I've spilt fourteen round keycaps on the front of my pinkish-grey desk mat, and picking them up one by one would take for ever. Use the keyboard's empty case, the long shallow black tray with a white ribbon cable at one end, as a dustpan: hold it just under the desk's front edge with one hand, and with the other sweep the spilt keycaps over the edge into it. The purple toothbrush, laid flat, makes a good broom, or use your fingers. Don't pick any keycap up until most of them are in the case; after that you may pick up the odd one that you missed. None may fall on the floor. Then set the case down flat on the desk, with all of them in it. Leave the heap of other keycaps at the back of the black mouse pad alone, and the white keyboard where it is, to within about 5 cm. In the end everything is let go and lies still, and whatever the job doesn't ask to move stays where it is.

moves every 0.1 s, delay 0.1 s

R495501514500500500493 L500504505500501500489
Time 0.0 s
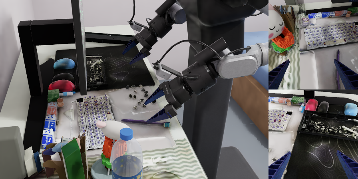C530 R492647573423560476469498595104e604580608 L509643462418556496496501600103e629582471

R490501528500501500493 L500507510500502499489
R486501537 L500510513500503498493
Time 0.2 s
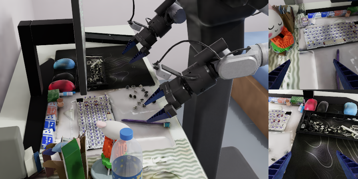C530 R490647578423560476469498595098e602580612 L509645464418557497497501600094e629583471

R490501524 L500506508
R490501524501501500493 L500507508501501499488
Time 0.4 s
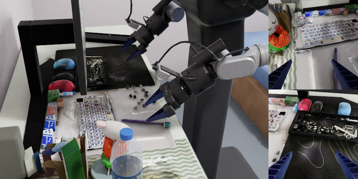C530 R488647584423560477470498595097e600578617 L509646466418558499499501600093e628583471

R489501529499502500493 L500509511501502499489
R486501536 L500510513500503499494e497503493
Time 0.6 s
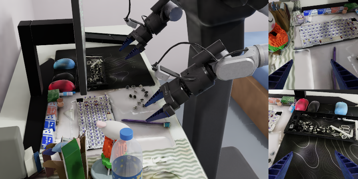C530 R486647589423559477471499596091e598577622 L510648468419558500500500600083e628584471

R491502525 L499506508e498502492
R491501524501501500492 L500506509500502499488
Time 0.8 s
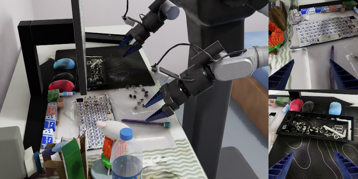C530 R484648595423559478471498596091e595575626 L509649469419559501502501600082e628584470

R489501529500501500492 L500508511500502499488
R486501536 L500510513501503499493
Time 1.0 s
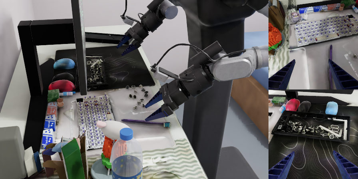C530 R482648600423559478472499596084e592572630 L510651471420559502503501600072e627585470

R491502525 L500506509
R491501525501501500493 L500506508500502499488
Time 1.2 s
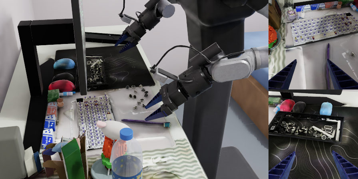C530 R480648606423560478472498596083e589570634 L509652473420560504505500600071e627585470

R489501529500502500493 L500508510500502499488
R486501536 L500510513500503499493
